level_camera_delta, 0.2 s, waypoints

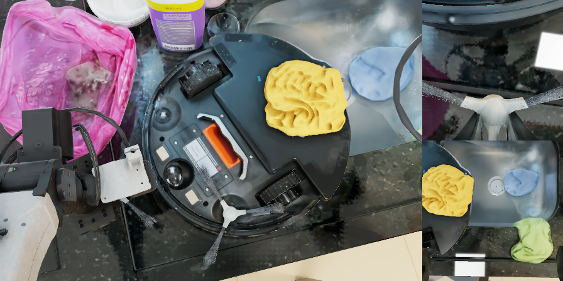R 292 487 188, -13 89 44, 97 1 26, 98. L -159 747 96, 23 97 10, 38 1 -93, 22. Camera 790, 0 97 24, 100 0 0

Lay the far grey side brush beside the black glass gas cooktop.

R500500500500500500501 L470500460500501497478
